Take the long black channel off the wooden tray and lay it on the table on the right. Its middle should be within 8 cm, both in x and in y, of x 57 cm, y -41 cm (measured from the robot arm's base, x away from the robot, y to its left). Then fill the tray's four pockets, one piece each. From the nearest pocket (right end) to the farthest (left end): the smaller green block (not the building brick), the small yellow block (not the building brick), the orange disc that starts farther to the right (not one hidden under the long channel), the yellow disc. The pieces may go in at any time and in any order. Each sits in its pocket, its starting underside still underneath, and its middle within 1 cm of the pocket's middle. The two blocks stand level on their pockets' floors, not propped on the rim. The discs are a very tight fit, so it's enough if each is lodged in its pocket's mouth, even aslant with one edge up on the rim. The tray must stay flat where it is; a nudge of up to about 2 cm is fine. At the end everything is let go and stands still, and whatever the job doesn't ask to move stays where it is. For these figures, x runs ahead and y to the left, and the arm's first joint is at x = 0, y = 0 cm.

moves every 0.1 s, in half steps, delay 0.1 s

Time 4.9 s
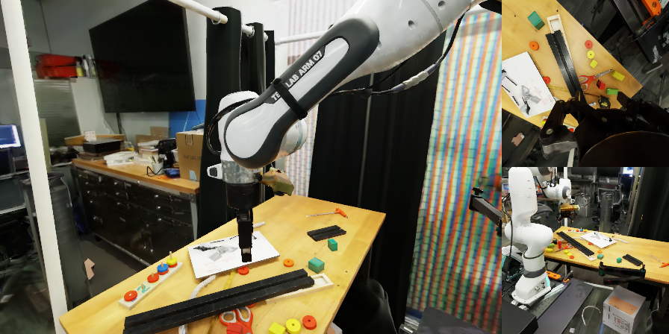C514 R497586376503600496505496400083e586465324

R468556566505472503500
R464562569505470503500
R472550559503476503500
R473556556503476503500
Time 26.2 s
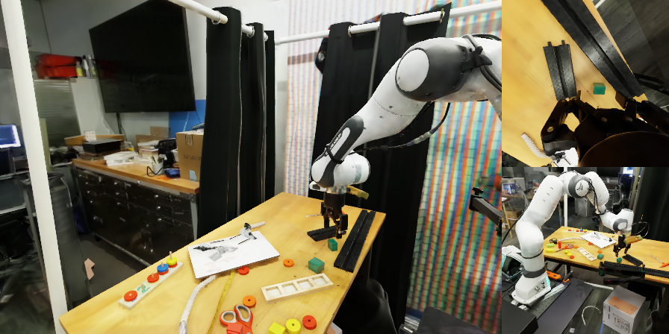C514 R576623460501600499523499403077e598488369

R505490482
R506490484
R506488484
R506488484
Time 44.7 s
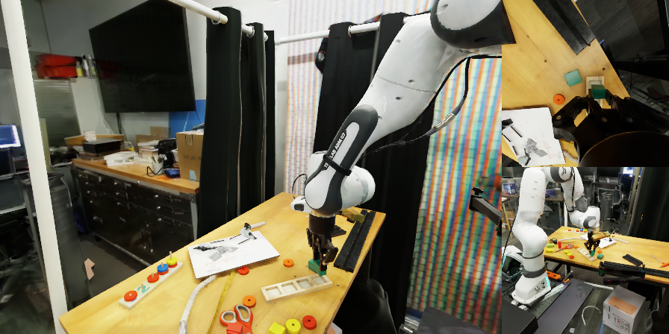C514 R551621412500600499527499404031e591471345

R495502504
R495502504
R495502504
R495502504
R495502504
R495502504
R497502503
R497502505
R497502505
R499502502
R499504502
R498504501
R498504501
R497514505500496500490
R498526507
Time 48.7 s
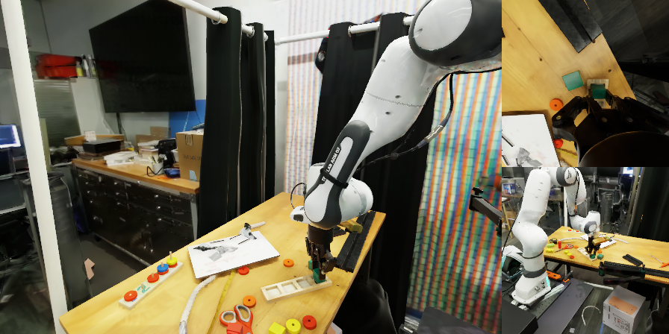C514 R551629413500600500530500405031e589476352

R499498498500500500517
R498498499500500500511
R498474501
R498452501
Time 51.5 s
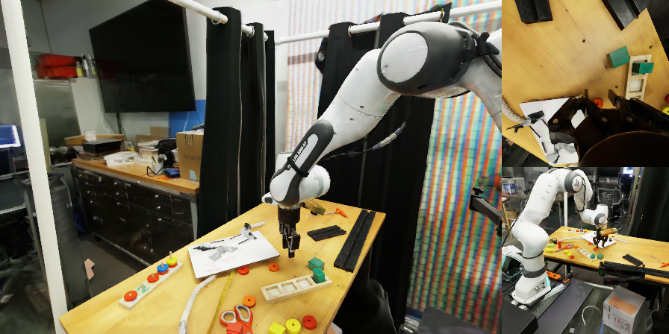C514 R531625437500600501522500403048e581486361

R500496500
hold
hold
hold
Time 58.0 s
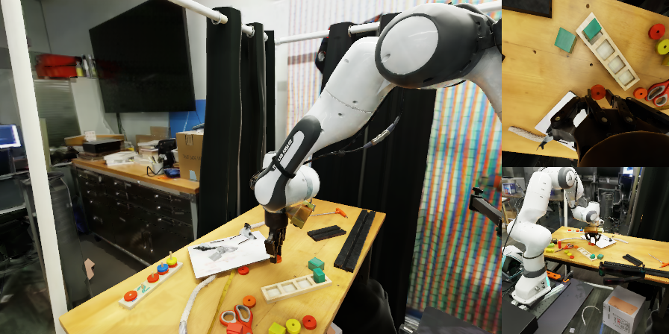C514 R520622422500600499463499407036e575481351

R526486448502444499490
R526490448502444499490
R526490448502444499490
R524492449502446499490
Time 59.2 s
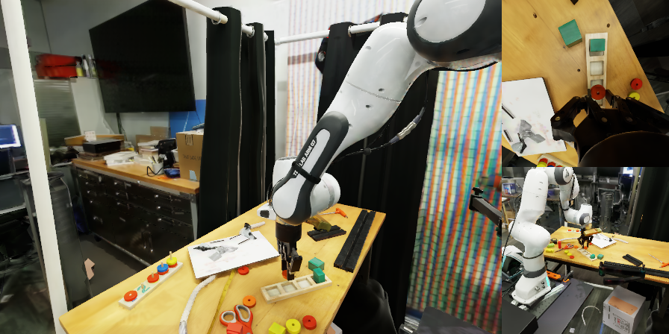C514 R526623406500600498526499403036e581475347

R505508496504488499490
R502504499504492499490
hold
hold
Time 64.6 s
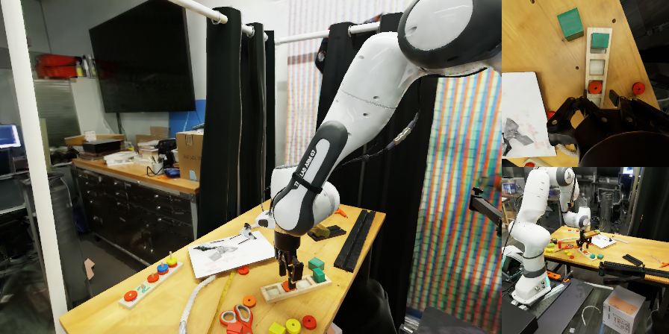C514 R525625402501600500533499406053e579476346

R506458388501506502500
R508470414501506502500
R506476421501506504500
R503480432504506505500
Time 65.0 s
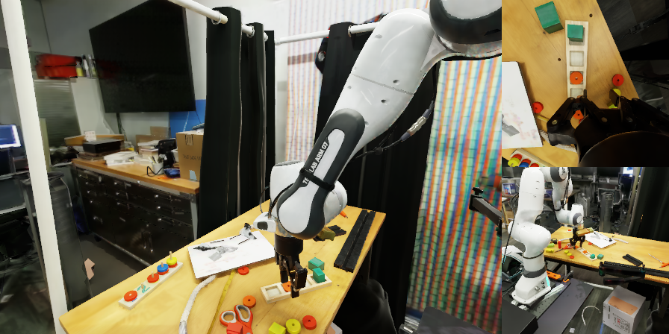C514 R525622388503600498534497406053e582471339

R499482435504506505500
R499482440504506505500
R498480452504506505500
R499484463504506505500
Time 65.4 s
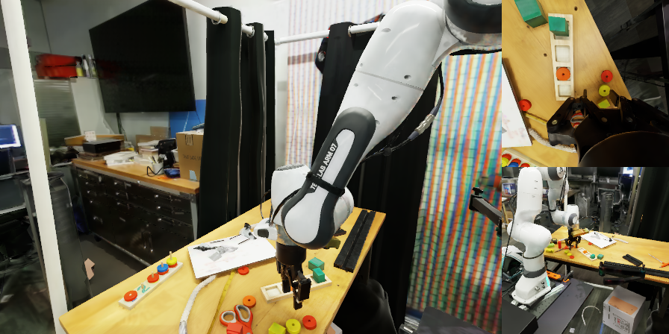C514 R525623380503600498533497406053e582470336

R498488471504506507500
R497492476504506507500
R497494478504506505500
R497496478504506505500
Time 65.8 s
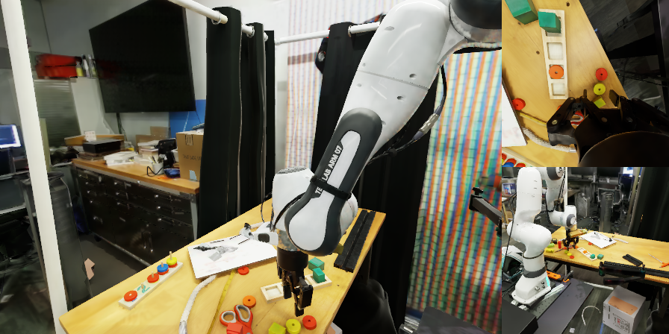C514 R525624376503600498533497406053e582469335

R496496478504506505500
R494498481504504505500
R494496487504504505500
R495492491504504505500
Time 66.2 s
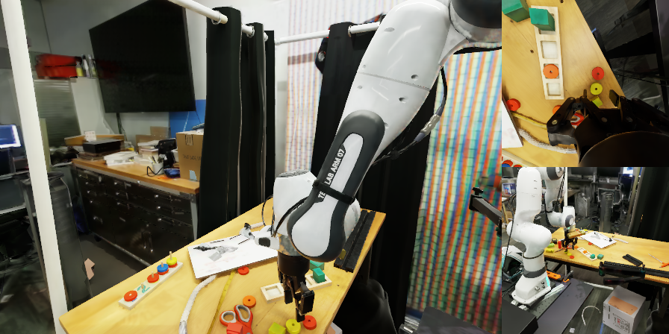C514 R525625374502600498532497405053e582469335

R494492495504504505500
R495490497504504505500
R495490497504504505500
R495490497504504505500
R497492497503504503500
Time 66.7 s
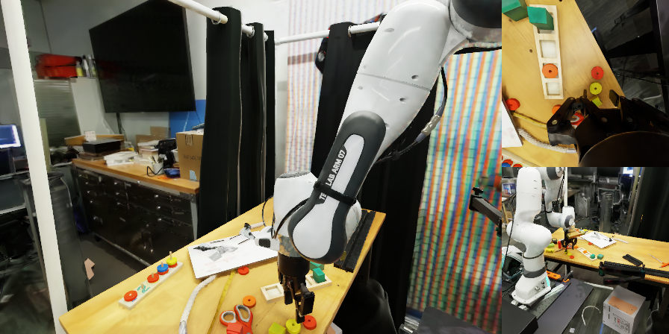C514 R525625374502600498532498405053e582469334

R499490496
R499490498
R500492500
R500494500
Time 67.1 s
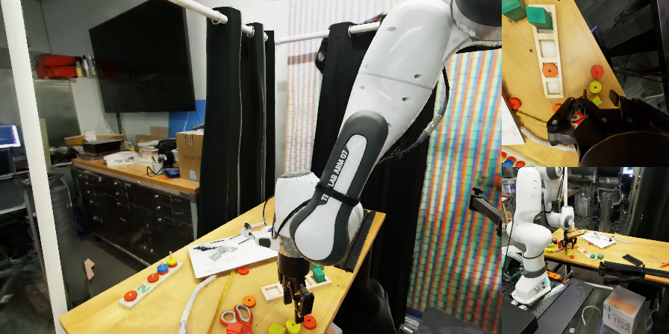C514 R524624373500600500531499405053e582469334

hold
hold
hold
hold
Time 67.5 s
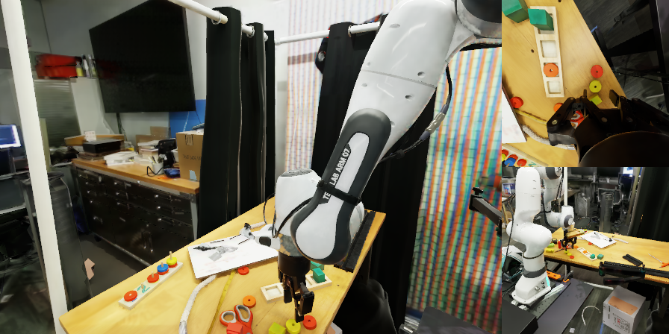C514 R524623373500600500531500405053e582469333

R500518500
R500532500
R500540500
R499546502
R497546505
R498544509
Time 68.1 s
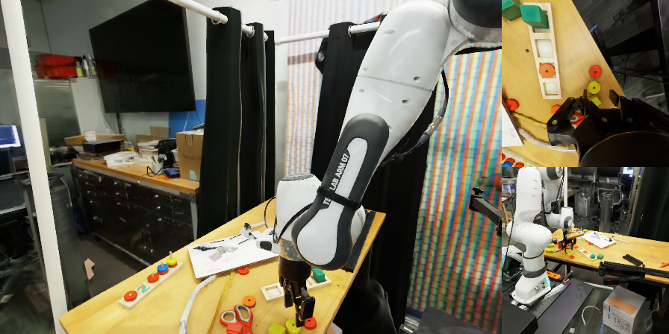C514 R525627372500600499530499405053e581470335

R497540509
R495538512
R493538512
R493536512
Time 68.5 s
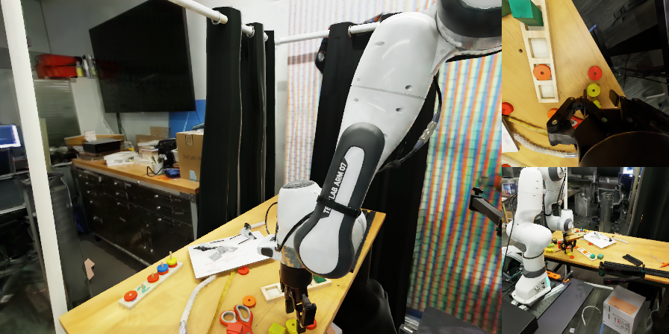C514 R525630371500600499530499405053e579471337

R491532513
R491526513
R492520515
R492518515
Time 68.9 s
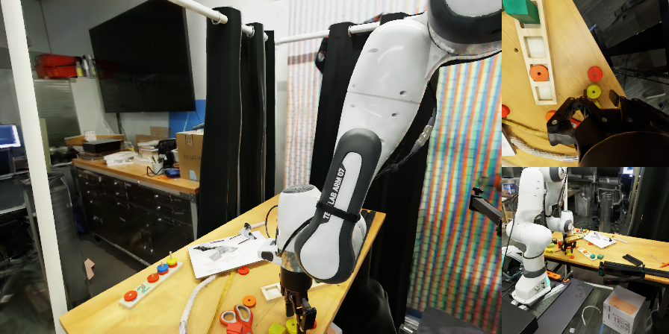C514 R525632371500600499530499405053e577473338

R492516515
R494516514
R493516512
R496514507
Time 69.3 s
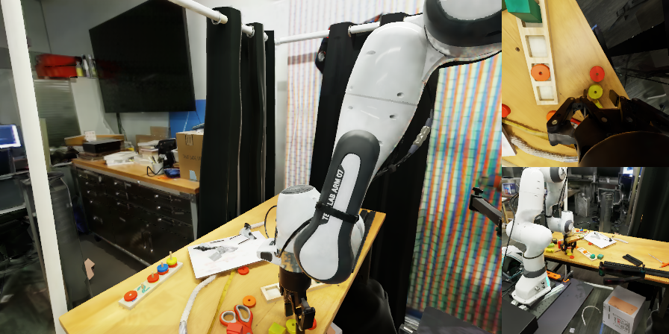C514 R525633372500600500530499405053e576473339

R497508503
hold
hold
R500496500
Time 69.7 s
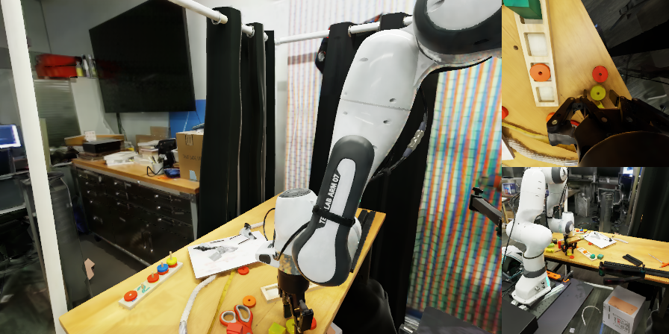C514 R524635373501600499531499405053e575475340

R502496499
R502496499
R502496499
R502496499
R502496499
R502496499
R502496499
R502496499
R502496499
R502496499
R502496499
R504496499
R504498499
R505498496
R505500496
R503500497500500500460
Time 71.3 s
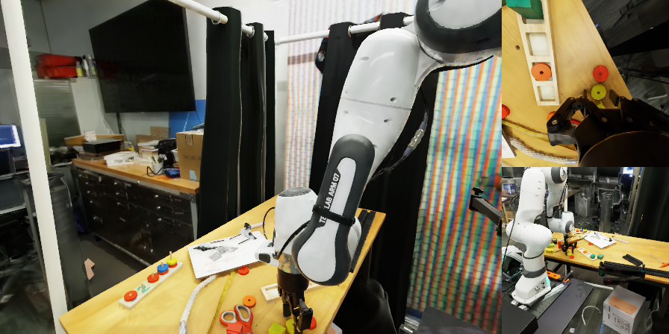C514 R524634373500600500531500405053e575474340

R502500499500500500460
R500500500500500500460
R500500500500500500460
R500500500500500500465
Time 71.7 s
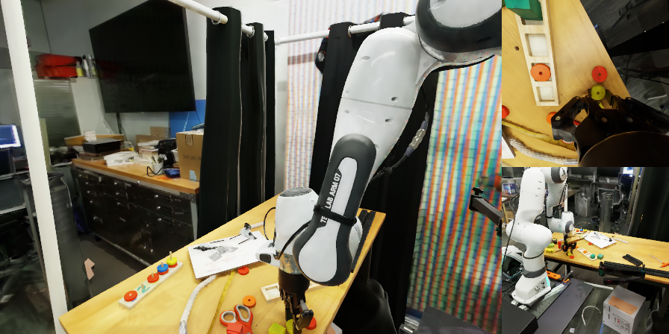C514 R525634373500600500531500405035e576474340

R500500500500500500465
R498500501500500500465
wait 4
R498478501
R498456501
R494428516
R492406528
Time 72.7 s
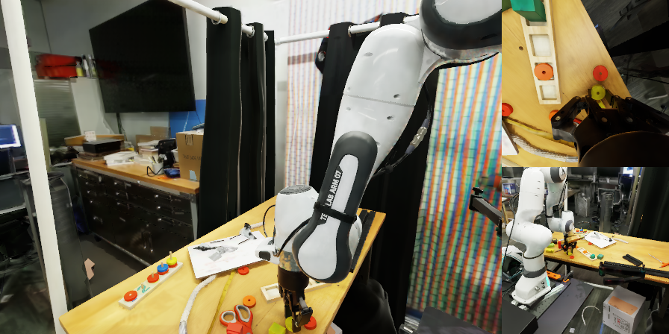C514 R524631374500600501531501405035e578472338

R484418551
R477440570
R473466583
R476490559494496500490
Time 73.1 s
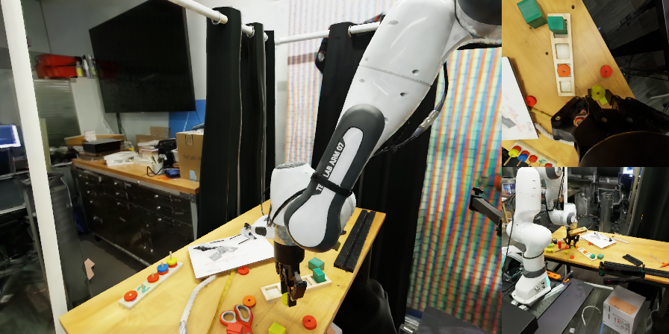C514 R522618383500600503529503404035e583469334

R474506560494496500490
R471518557492494500490
R469524557492494500490
R471526557492496500490
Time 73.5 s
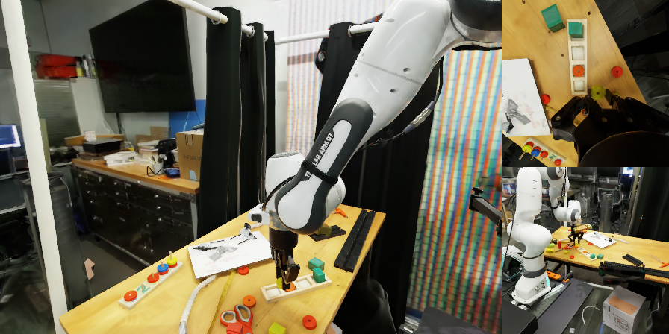C514 R519616392500600503529503404035e583470337

R474526545492496500490
R477532536492496500490
R481536527492496500490
R484536522494496500490
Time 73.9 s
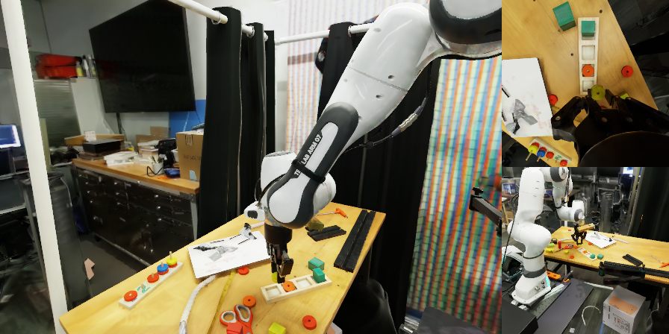C514 R517618397500600503529503404035e581472341

R487536519494496500490
R487534519494496500490
R487534519494494500490
R485534521494494500490
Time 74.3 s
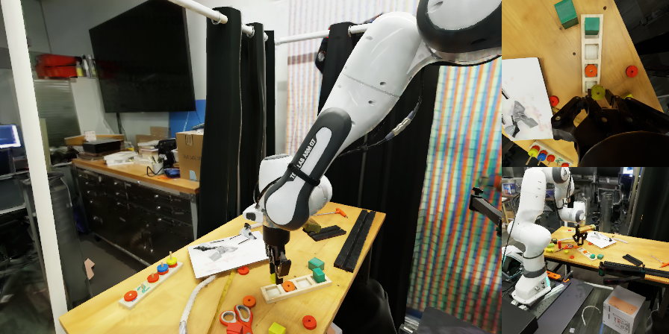C514 R516620399500600502529502404035e579474343

R488530516494494500490
R489526514494496500490
R492522509496496499490
R494520508496496501490
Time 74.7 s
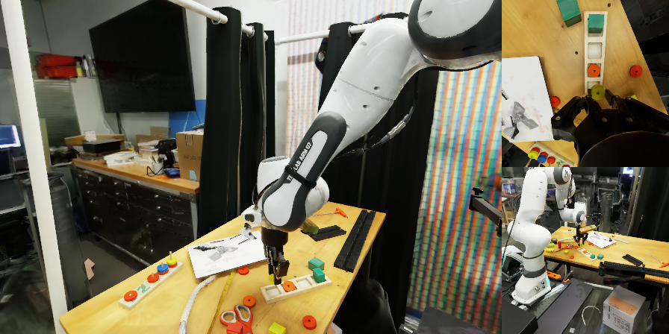C514 R516622400500600502529502404035e578475344

R493518506496496501490
R493518506496496501490
R495518506496496501490
R495514504
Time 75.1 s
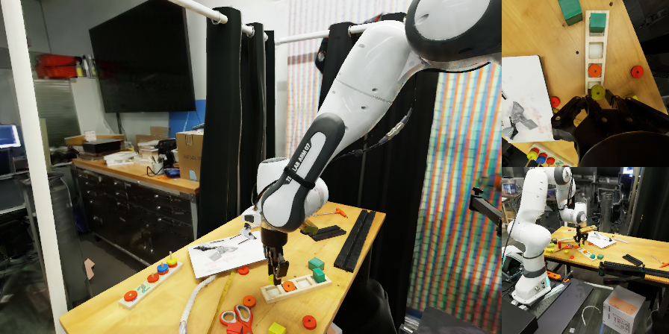C514 R515623401501600501531501405035e577476345

R496508501
R496502499
R497498497
R497496497
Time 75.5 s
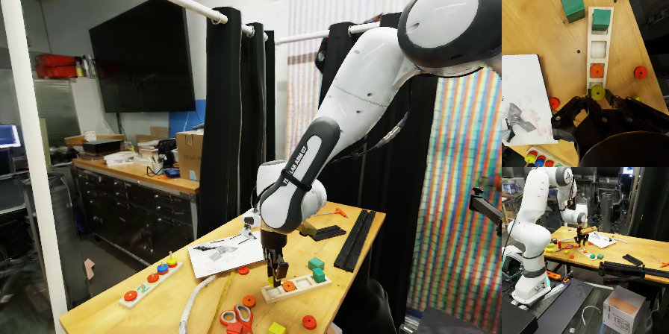C514 R515625402500600500531500405035e576477347

R499496496
R499496496
R501496496
R501496498
R504496499
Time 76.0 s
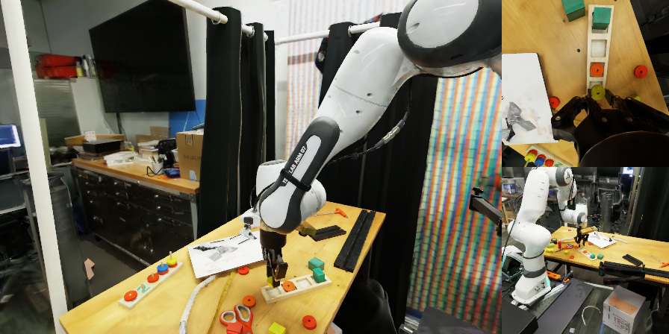C514 R515624401500600500532500405035e576477347

R504496499
R504496499
R501496498
R501496498
R501496498
R501496498
R503498497
R503498497
R503500497
R503500497
hold
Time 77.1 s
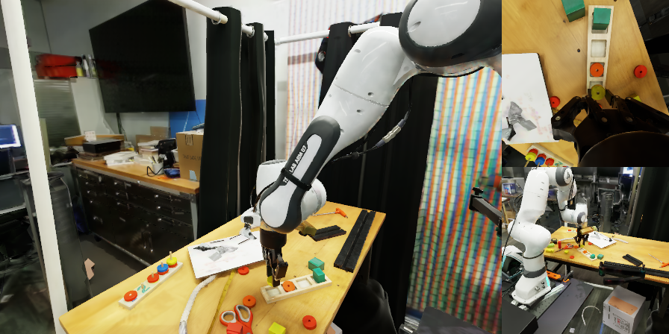C514 R515624401500600500531500405035e577477347

hold
R499512498
R498522499
R498530499
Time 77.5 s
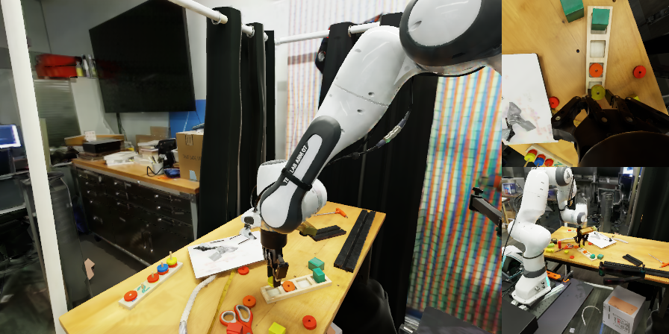C514 R515624401500600500531500405035e577477347

R494534502
R491538505
R490540507
R490538509
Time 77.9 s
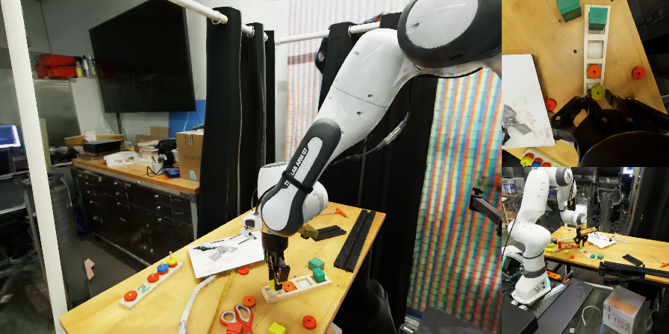C514 R516627400501600499531499405035e576478347

R488536510
R489536512
R489530512
R489526514
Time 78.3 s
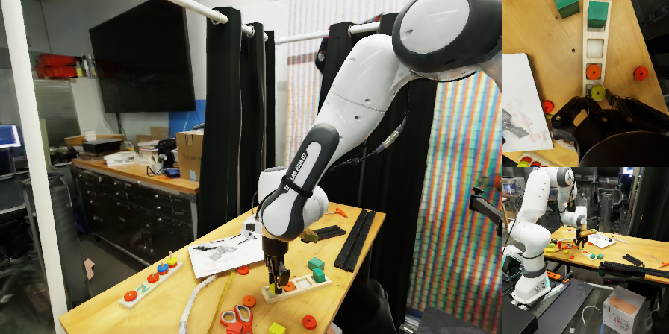C514 R516629399500600499531499405035e575479348

R488522514
R488520516
R488520516
R489518514
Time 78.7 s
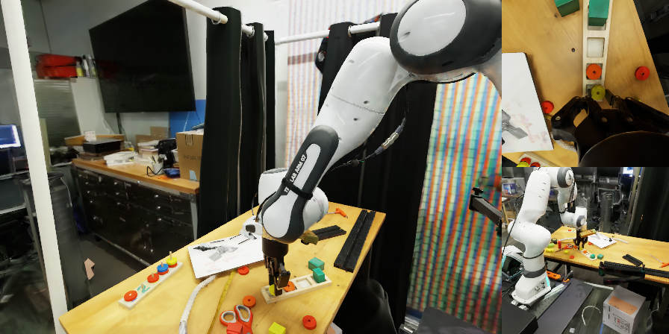C514 R516630399500600499531499405035e575480349

R493514511
R496508507
R497506505
R501506502
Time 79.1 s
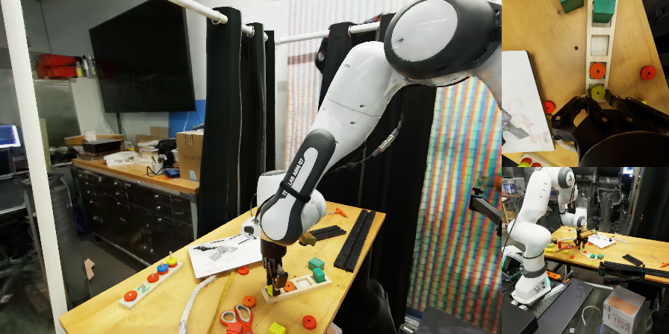C514 R514631401500600500532500405035e574481350

R502506499
hold
R500500500
hold
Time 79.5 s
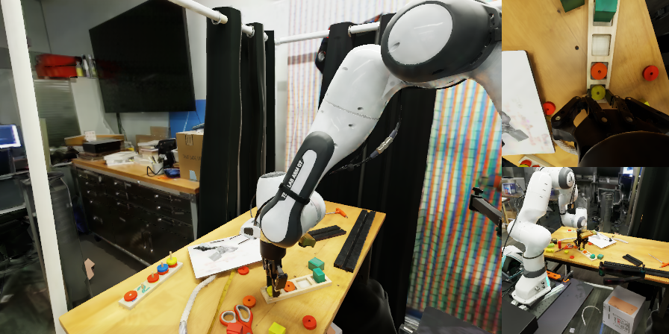C514 R514632401500600500531500405035e573482350

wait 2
R500500500500500500517
R500498500500500500517
R500498500500500500517
R500498500500500500511
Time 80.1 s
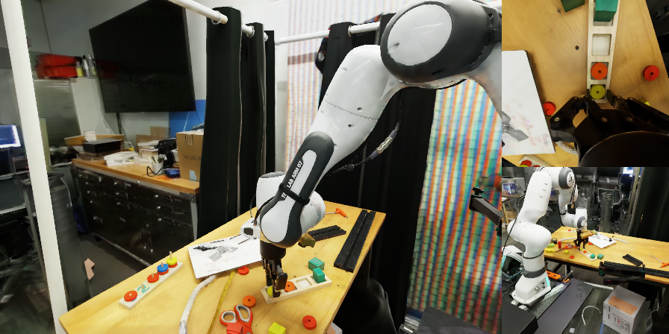C514 R514633401500600500531500405050e573482350

R499472498
R501448498
R502432485500516500500
R505420469498534499500
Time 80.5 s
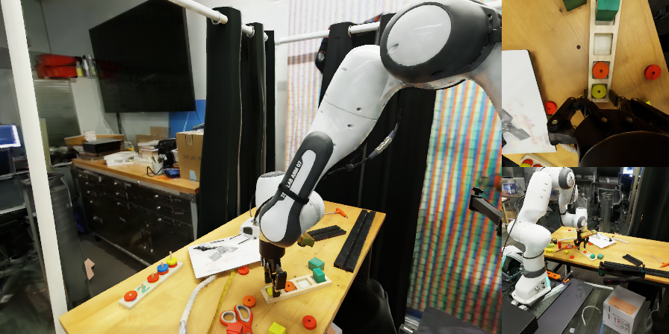C514 R513631402499600501530501405052e573481349

R509424445498546499500
R513434425496552499500
R519452411496554499500
R524464405496554499500
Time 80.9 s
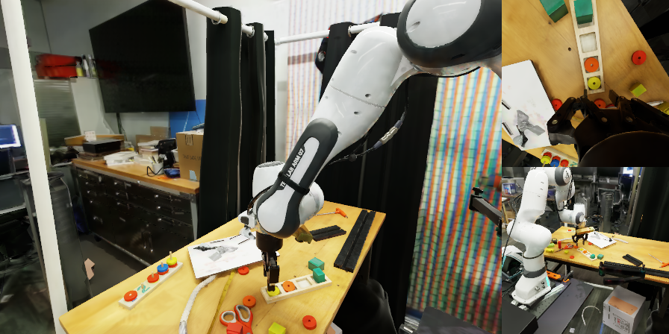C514 R511624397499600502506502400052e575477344

R524472407496556499500
R523476410498556499500
R520478415498556501500
R519478417499556502500
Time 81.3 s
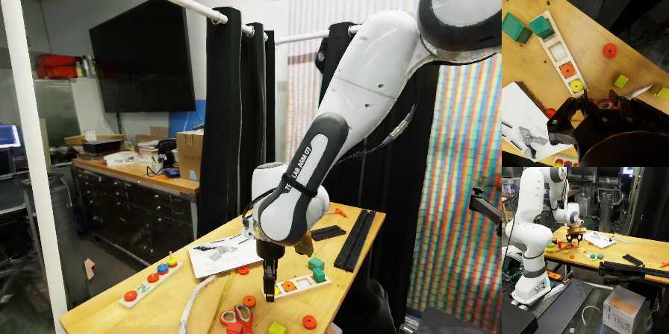C514 R512623385501600501479501402052e575473337

R519478438499540502500
R518480442499538502500
R520482448499536502500
R518484449499534502500
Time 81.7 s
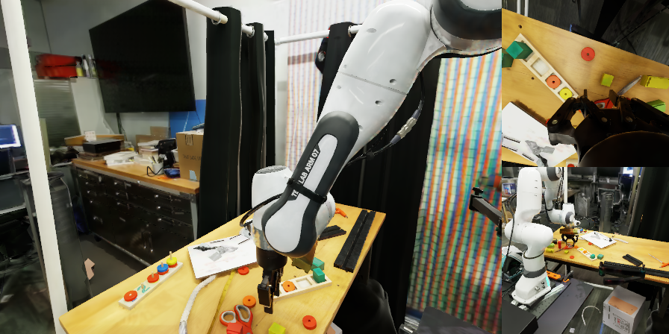C514 R512623378501600501461501408052e575472334

R518484457499526502500
R516488464499520502500
R516490470499518502500
R517494472497516503500
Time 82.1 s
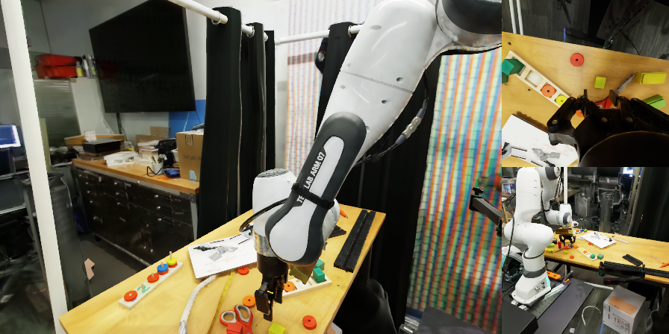C514 R512623373501600501450501413052e575471332

R515496473497516503500
R515498473498514501500
R513498473498514501500
R511498476498510501500
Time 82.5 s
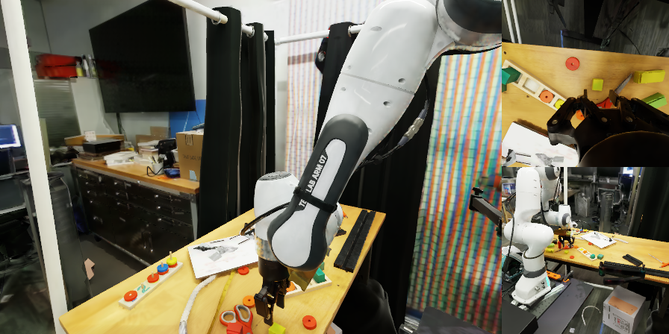C514 R513624371501600500443501418052e575471331

R511496482498506501500
R513494488
R512494490
R512492490
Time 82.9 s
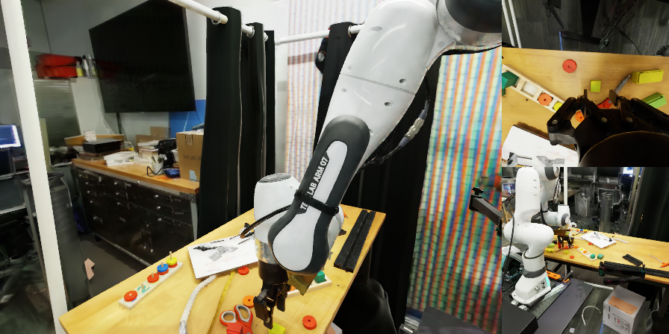C514 R513625370501600500442501419052e575471331

R512492490
R510492491
R508490491
R505490494
R503490497
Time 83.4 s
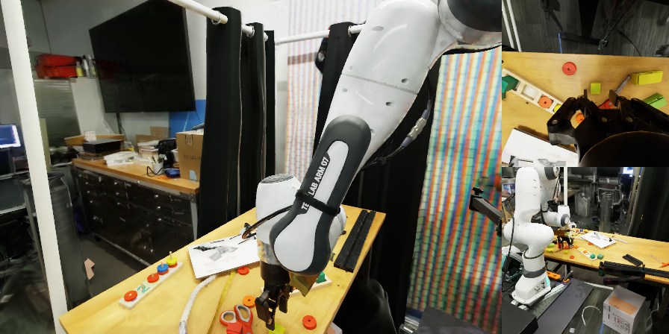C514 R514625369501600500441500420052e575471330

R502494499
hold
hold
hold
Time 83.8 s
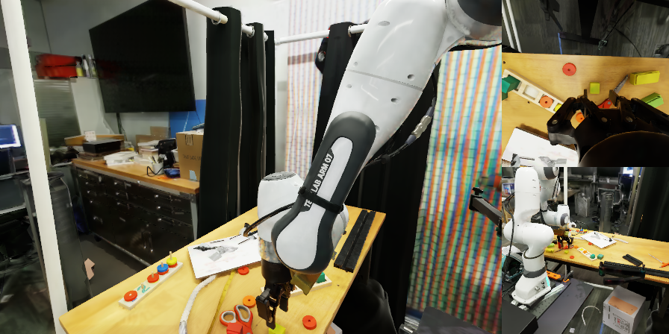C514 R514623368500600500441500419052e576470329

hold
hold
R499518502
R499530502
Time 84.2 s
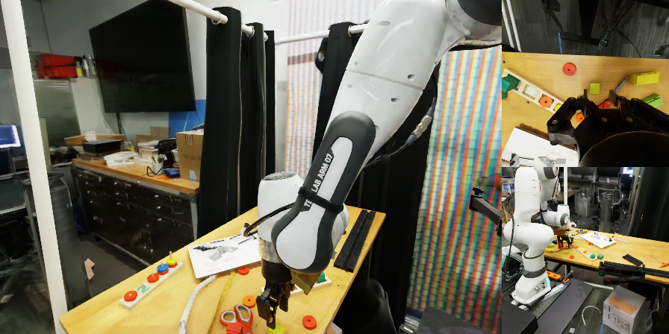C514 R514623368500600500441500419052e576470330

R499536502
R495542506
R493542506
R492540509
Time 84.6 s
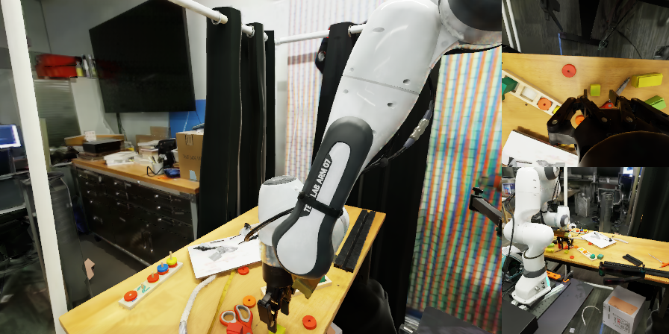C514 R515627368501600499441500419052e574471331

R490536509
R489534512
R487534512
R487530512
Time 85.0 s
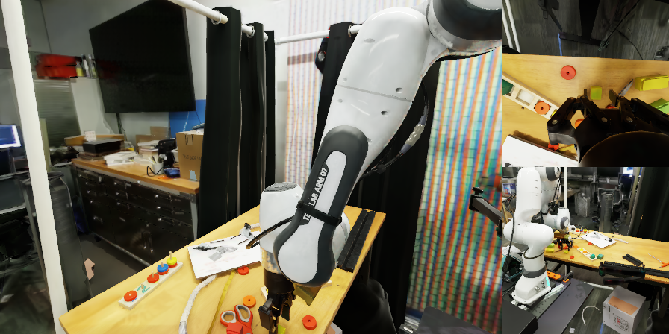C514 R516630368501600499441500419052e572473332

R486526510
R486522510
R486518510
R488516510
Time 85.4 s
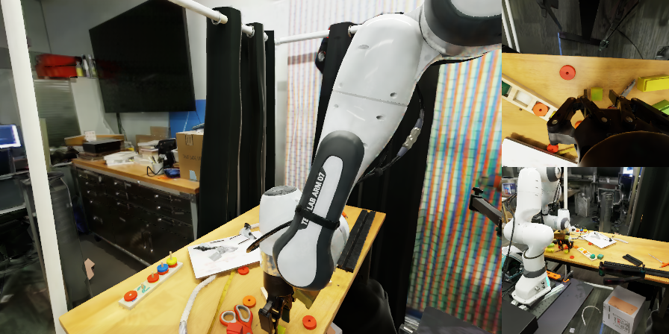C514 R515631368501600499441500419052e571474333

R488514510
R490514507
R493510506
R497506503
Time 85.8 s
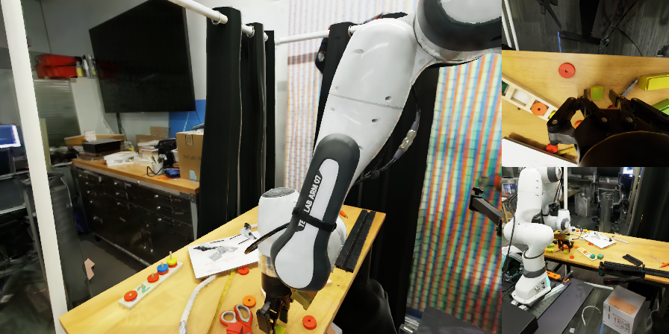C514 R514633369501600500441500419052e570475334

hold
hold
R502496499
R502496499
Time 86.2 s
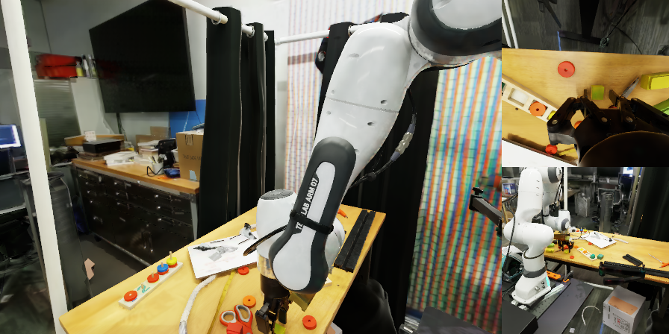C514 R514633369500600500441500419052e569476334

R502496499
R502496499
R501496498
R501496498
R501496498
R501496498
R501496498
R501496498
R501496498
R501496498
R501496498
R501498498
R503498497
R503500497
R503500497
